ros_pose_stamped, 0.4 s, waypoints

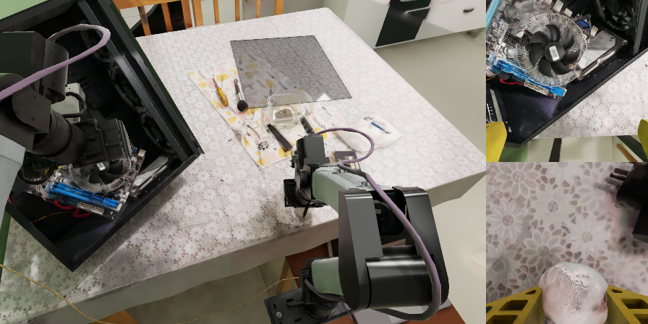R 242 -271 29, 39 -12 -91, -27 -96 1, 37. L 276 145 315, 49 -2 -87, 0 -100 2, 94. Camera -124 -5 719, 59 -18 -78, -30 -95 -1
right_pose: {position: {x: 0.2424, y: -0.2710, z: 0.0289}, orientation: {x: 0.969, y: -0.133, z: 0.206, w: 0.032}}
right_gripper: {position: 0.0373}
left_pose: {position: {x: 0.2756, y: 0.1451, z: 0.3151}, orientation: {x: 0.967, y: 0.001, z: 0.254, w: 0.011}}
left_gripper: {position: 0.0944}

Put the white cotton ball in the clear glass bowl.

right_pose: {position: {x: 0.2411, y: -0.2705, z: 0.0408}, orientation: {x: 0.969, y: -0.133, z: 0.206, w: 0.032}}
right_gripper: {position: 0.0363}
left_pose: {position: {x: 0.2755, y: 0.1452, z: 0.3153}, orientation: {x: 0.967, y: 0.001, z: 0.254, w: 0.011}}
